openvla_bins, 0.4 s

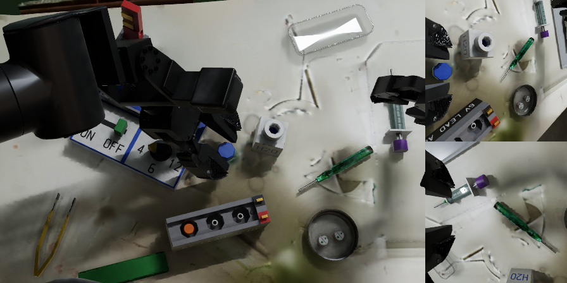R 266 -52 861, -22 1 98, -90 -39 -20, 40. L 21 13 866, 53 42 74, -28 91 -31, 34. Camera 857, 8 -31 -95

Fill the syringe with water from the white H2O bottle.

142 125 136 152 144 93 123 128 128 128 128 128 128 107
